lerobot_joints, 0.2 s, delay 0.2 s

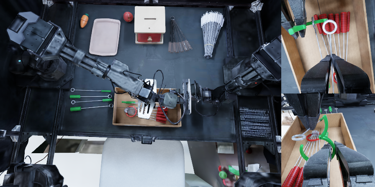R joints 37 22 57 37 -78 -6, -136 -71 97, 0 100 -9, 100 -1 -2, 3. L joints -20 23 -6 4 56 -15, -177 -16 113, -6 -28 -96, -99 16 1, 1. Camera -312 20 831, 25 2 -97, 4 -100 -1
{"right_j1.pos": 36.8, "right_j2.pos": 22.1, "right_j3.pos": 57.1, "right_j4.pos": 37.4, "right_j5.pos": -77.8, "right_j6.pos": -5.6, "right_grip.pos": 4, "left_j1.pos": -20.4, "left_j2.pos": 23.3, "left_j3.pos": -5.8, "left_j4.pos": 4.4, "left_j5.pos": 55.7, "left_j6.pos": -14.7, "left_grip.pos": 2}

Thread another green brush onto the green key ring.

{"right_j1.pos": 36.8, "right_j2.pos": 22.1, "right_j3.pos": 57.1, "right_j4.pos": 37.4, "right_j5.pos": -77.8, "right_j6.pos": -5.6, "right_grip.pos": 0, "left_j1.pos": -19.9, "left_j2.pos": 22.9, "left_j3.pos": -6.2, "left_j4.pos": 4.3, "left_j5.pos": 55.5, "left_j6.pos": -14.2, "left_grip.pos": 0}
